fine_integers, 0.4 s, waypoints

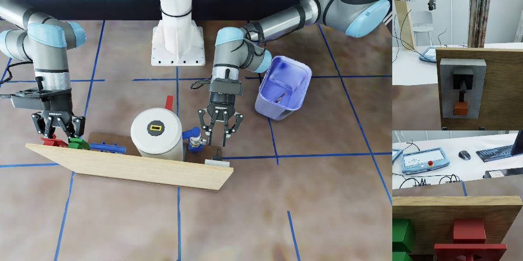R 605 -339 212, 70 -11 -71, -16 -99 -1, 56. L 615 118 226, 86 -14 -50, -16 -99 0, 38. Camera 849 21 817, -42 6 -91, 5 100 4
60510,-33885,21224,28469,-2390,11780,5592,61510,11809,22554,26395,-2166,15277,3768

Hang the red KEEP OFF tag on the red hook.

60161,-33878,21580,28396,-2357,11778,7092,66527,10994,20313,26392,-2188,15269,3746
